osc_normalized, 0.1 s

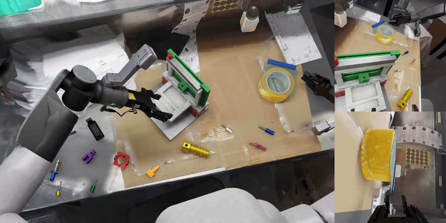R 378 -528 64, 89 44 -11, 9 8 99, 21. L 399 -27 200, -18 -69 -70, -94 -8 33, 70. Camera 108 61 1099, 29 -10 -95, -34 -94 0

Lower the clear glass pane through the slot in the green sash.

[-0.006, 0.006, -0.007, 0.008, 0.001, -0.002, 0.43, 0.000, 0.000, 0.000, 0.000, 0.000, 0.000, -1.00]
